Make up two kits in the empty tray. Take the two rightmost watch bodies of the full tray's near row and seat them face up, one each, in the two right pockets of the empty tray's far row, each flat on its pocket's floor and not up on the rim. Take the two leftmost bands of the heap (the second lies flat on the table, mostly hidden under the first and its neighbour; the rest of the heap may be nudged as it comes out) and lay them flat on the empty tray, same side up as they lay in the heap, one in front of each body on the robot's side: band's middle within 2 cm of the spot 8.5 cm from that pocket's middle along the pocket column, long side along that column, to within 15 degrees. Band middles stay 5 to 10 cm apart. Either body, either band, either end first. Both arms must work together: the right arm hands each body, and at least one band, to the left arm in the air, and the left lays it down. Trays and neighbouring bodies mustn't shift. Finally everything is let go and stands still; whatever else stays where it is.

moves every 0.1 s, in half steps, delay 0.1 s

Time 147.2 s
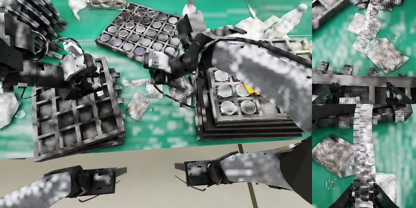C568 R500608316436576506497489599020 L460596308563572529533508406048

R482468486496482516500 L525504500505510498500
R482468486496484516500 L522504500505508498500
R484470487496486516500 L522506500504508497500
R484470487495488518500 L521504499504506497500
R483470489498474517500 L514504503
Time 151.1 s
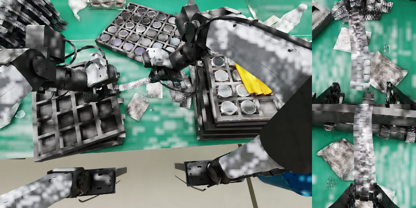C568 R498605315432573490473488596020 L473603308570568523520513403048

R496490495497500505500 L510522516499502497500
R496490495497500505500 L509524514
R495492497 L512528511496504498500
R496492498 L512528511
R498494499 L511528513496504498500
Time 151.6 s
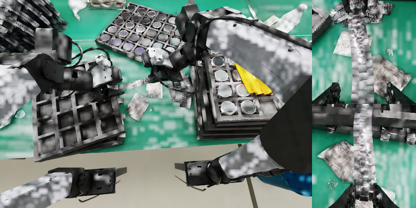C568 R497604315431572489473488596020 L475605310571567523518514403048

L508526511
L505522507
L502518505
L500516504
L500516504
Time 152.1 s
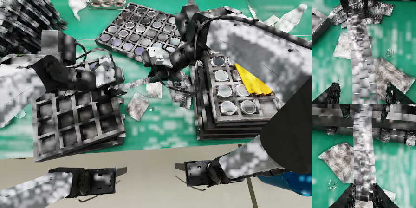C568 R497604315431571489473488596020 L476606310572566523517515403048

L500516504
L500516504
L500516504
L500518504
L500514504
L499508502
L499504502
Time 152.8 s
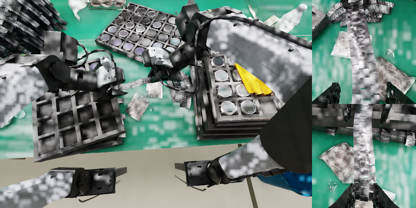C568 R497604315431571489473488596020 L476607311572566521517513402048

hold
hold
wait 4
L500502500500500500495
L499500502500500500495
L500500500500500500490
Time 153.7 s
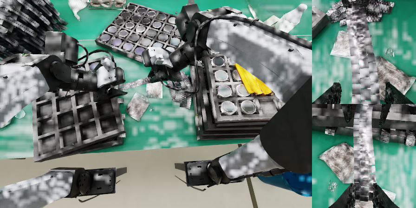C568 R497604315431571489473489596020 L476608311572566521517512402043

L500500500500500500490
L500500500500500500490
L500500500500500500490
L500500500500500500490
L500500500500500500490
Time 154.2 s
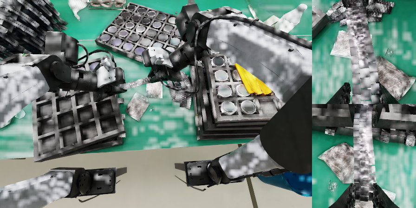C568 R497604315431571489474489596020 L476608311572566521517512402024

L500500500500500500490
L497500501501500503490
L497500501501500503495
L497500501501500503495
L497500501502500501495
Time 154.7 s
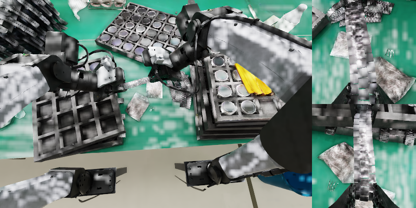C568 R497604315431571489474489596020 L476608311572566521517512402021

L497500501501500503505
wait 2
R498502499502500501525
R498500499502500501525
R500502500502500501516
hold
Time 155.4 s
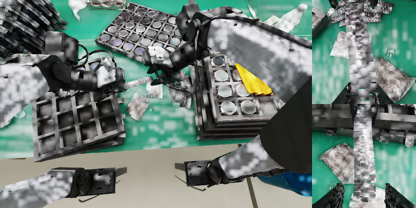C568 R497604315430571489474489596044 L476608311572566521517512402021

hold
hold
R523482503
R545462505
R559446508
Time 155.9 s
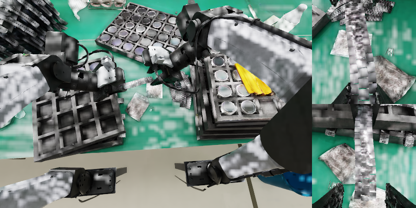C568 R500601316430571490475488596044 L476608311571567521518512402021

R566432507 L472494492501498498500
R565432496 L444492486
R563440488495494497500 L426490482501496498500
R543466482490494497500 L437486483502482492500
R524492481488494498500 L463480485504472488500
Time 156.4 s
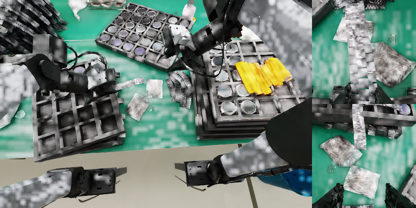C568 R511587320429570496476481595044 L465610310568569524523511403021

R507514481486494497500 L478478486506462485500
R504516488488496498500 L478478491507452483500
R505516496488498496500 L470478505507446483500
R504516497490500497500 L466482514507442483500
R503516499490500497500 L461484518506440485500
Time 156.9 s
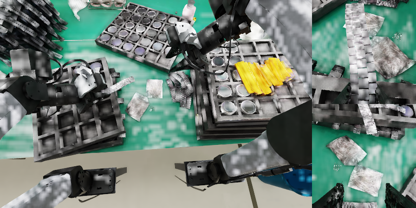C568 R512587317429570493474484595044 L461608306564565541547509412021

R504516500490500497500 L459488519505438487500
R504516500490500497500 L455486522506436488500
R503516499490500497500 L452486522508436489500
R503516499490500497500 L449484523508434489500
R504516500490500497500 L448484522508434489500
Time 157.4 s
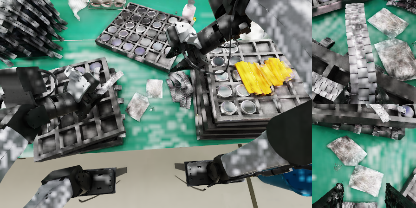C568 R512587317429570493474484595044 L456609305550562560574504433021

R504516500490500497500 L446482521510432489500
R504516500490500497500 L446482521510434489500
R504516500490500497500 L444482520512432490500
R504516500490500497500 L446480521512434490500
R504516502492500498500 L445480519512432490500
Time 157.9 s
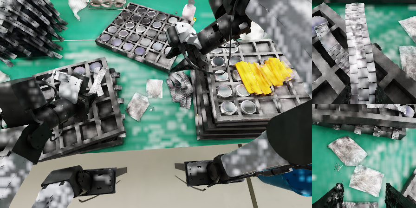C568 R512587317430571491474486595044 L448610305527562573594498467021

R503514504494500499500 L442476520514432491500
R501508503 L451476520514446494500
R502504501 L451474520516448495500
R502504501 L454474519518450496500
R502504501 L458472516518452496500
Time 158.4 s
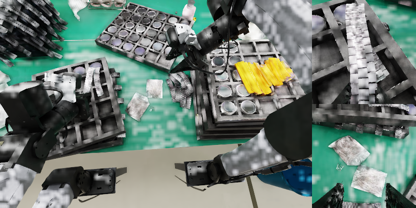C568 R512588317430571490474487596044 L444611306510564576599495490021

R502504501 L458470516520452497500
R502504501 L455470517520452497500
R502504501 L456470515520454497500
R502504501 L459470514520458497500
R501504503 L465470515520468497500
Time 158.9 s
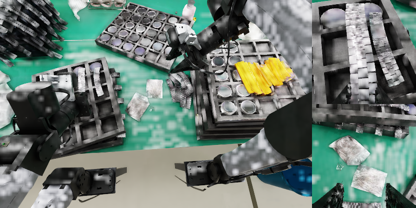C568 R512589317430571490474488596044 L440611306495564577599494511021

L472470515519476499500
L478470516519482499500
L481470515518486500500
L483470516518488500500
L484472517518488500500
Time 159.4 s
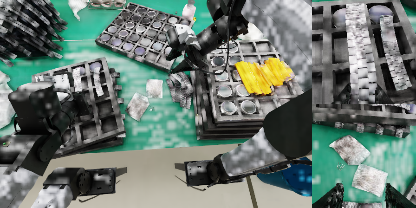C568 R512589317430571489474488596044 L438611306492564577599494516021

L484472517518488500500
L484470517518488500500
L484470517518488500500
L484472517518490500500
L485472515517490502500
L485472515517490502500
L487472516517490502500
L485472515517490502500
L485470515518490500500
L485472515518490500500
L485470515518490500500
L487472516518490500500
L487470516518490500500
L485472515518490500500
L485472515518490500500
L485472515518490500500
L487470516518490500500
L487472516518490500500
L487472516517492502500
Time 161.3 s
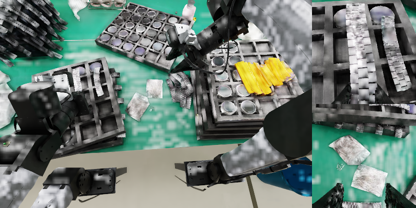C568 R512589317430571490474488596044 L438610306491563577598493517021

L487472516517492502500
L488474514517492502500
L488474514517492502500
L488474514515492501500
L491476513515492501500
L491476513515494501500
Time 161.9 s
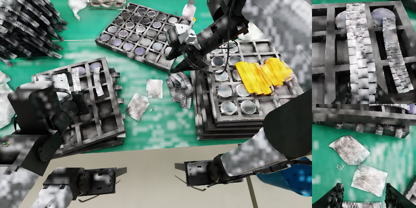C568 R512589317430571490474488596044 L437610306490563577598494518021

L491476513515494501500
L491476513515494501500
L491476513515494501500
L491476513515494501500
L491476513515494501500
L491476513515494501500
L492478511513494500500
L494482508512494499500
